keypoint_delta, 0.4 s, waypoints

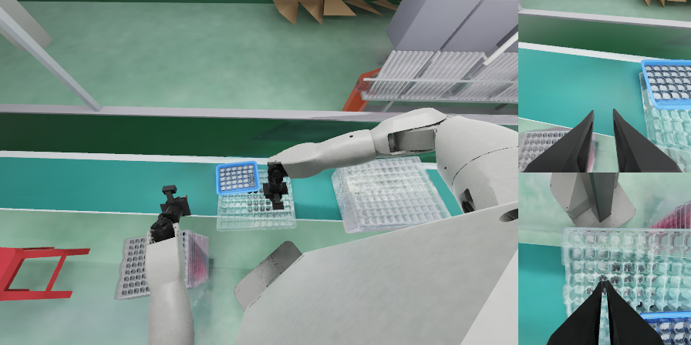R 66 808 255, 4 94 -34, -100 2 -6, 8. L -337 757 253, -10 65 76, 99 0 13, 28. Base. Head -38 63. Camera 900, -1 90 45, 100 1 0

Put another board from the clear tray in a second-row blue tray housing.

R458485543488501500504500501 L500500500504500500495500499
